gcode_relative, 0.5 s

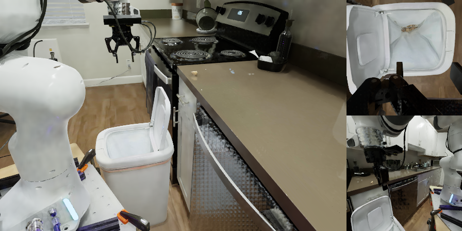R 412 374 90, -4 -10 -99, -89 45 -1, 61. Camera -26 -489 359, 55 68 -49, 78 -63 0

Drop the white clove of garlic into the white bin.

G91 G1 X-5.4 Y-4.7 Z16.4 A-0.1 B0.0 C-0.2 S87.2
